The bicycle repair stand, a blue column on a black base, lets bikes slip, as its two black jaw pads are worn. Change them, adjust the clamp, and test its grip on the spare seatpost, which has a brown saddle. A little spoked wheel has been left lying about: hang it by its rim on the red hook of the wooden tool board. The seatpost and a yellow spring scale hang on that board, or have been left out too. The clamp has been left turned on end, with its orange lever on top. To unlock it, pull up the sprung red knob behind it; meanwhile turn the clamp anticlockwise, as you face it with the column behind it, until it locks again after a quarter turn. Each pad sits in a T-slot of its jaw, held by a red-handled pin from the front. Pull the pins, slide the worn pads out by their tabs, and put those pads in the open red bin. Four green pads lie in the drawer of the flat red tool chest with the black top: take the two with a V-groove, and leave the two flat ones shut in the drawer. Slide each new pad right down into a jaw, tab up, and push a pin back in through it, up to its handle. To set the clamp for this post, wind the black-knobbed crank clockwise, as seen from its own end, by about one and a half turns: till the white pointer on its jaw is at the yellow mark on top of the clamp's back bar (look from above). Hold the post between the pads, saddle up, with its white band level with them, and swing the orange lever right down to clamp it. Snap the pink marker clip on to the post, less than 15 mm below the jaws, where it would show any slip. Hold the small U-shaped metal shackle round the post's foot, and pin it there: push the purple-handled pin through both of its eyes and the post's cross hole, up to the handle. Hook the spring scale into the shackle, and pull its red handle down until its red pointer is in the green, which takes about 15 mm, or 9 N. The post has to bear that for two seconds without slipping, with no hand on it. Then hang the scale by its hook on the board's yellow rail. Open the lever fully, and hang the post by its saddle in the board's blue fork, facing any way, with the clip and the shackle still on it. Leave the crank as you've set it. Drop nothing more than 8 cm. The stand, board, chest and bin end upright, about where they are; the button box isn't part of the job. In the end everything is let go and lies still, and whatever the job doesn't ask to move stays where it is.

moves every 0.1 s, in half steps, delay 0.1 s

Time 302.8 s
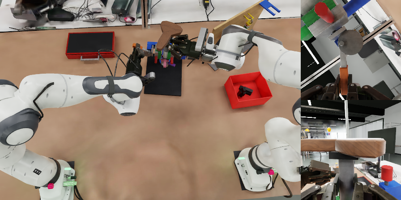C566 R514715423406500533533499594028e626651316 L481727427508500600441581504016e392655312

L506494501
L506494501
L506494501
L506494501
L506494501
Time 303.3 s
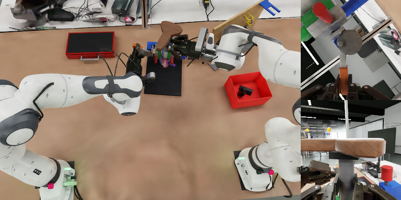C566 R514715423406500533533499594028e626651316 L481727427507501600440580504016e392655312

L506494501
L506494501
L506494501
L506494501
L506494501
L506494501
L507494500501502498521
L507494500501502498521
R497502498 L507494500501502498521
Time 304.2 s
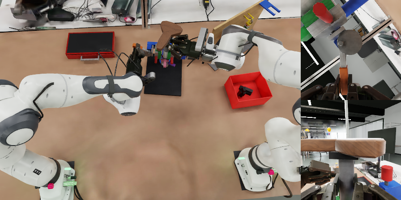C566 R514715423406500533533499594028e626651316 L481726427507500600440580504020e392655312

R494502499 L500502500498500499512
R490500497 L495508492
R487500495 L492510486
R489502484 L493504468
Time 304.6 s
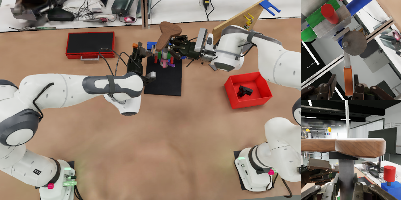C566 R513715422406500533533499594028e627651316 L482725426508500600441581504036e392655311

R495502478 L491504453
R499500474 L490504443
R501498475 L489504444
R496502460 L490504471
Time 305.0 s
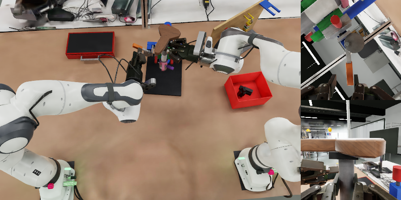C566 R512715417406500533533499594028e631650316 L482725417508500600441580505036e391653306

R495502446 L491504492
R506498443498500503490 L494506506
R516496449496500507490 L496508502
R532496463493500515490 L498508499
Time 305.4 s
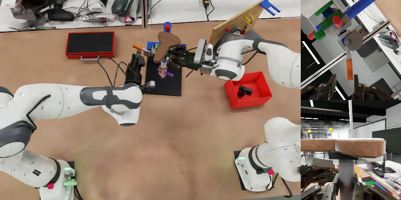C566 R512715406405498532532501595028e641651316 L481725414508500600441580504036e390652304

R541496471490498520490e542504488 L498506499
R558494486488496528490e538504488 L498504499
R564494490484496530490
R568492492483494532490
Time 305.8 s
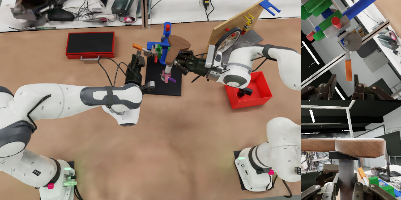C566 R521714401406485531530514595028e651652315 L481726414508501600441581504036e390652304

R572490492483494532490
R573492495485494533490
R570492493485496533490e522508502
R566494495484496530490e517506503
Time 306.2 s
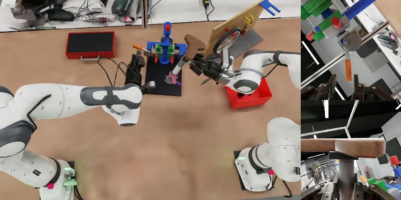C566 R536712400411467531521532593028e661655316 L481726414508501600441581504036e390652304

R566494500485496528490
R566496507487496525490
R567498510488498521490
R561502515489500514490e536516498
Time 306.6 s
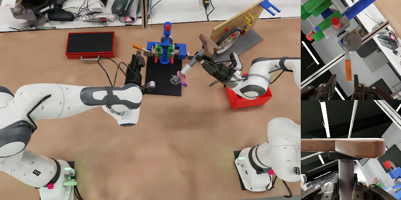C566 R550711400418453534511545589028e665657316 L481726414508501600441581504036e390652304

R560502520491502511490
R561506527491504507490
R557508529493506503490
R554510535495506497490
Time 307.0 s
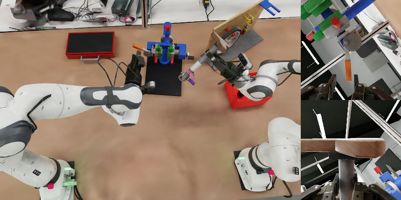C566 R563711405423450540511551585028e671660315 L481726414508501600441581504036e390652304

R554512539494506494490
R550512542495506492490
R539510533496506495490
R527510525496504495490e505502496
